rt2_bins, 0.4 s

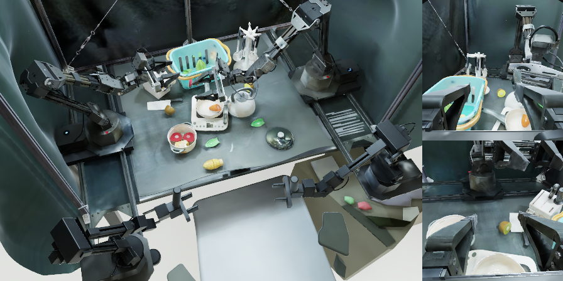R -9 91 180, 14 98 -16, 99 -13 6, 59. L 75 153 237, 16 -99 2, -99 -16 3, 68. Camera -905 315 1212, 53 -17 -83, -30 -95 0

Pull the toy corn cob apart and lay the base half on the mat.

0 87 124 121 91 157 154 38 128 128 128 128 128 128 0
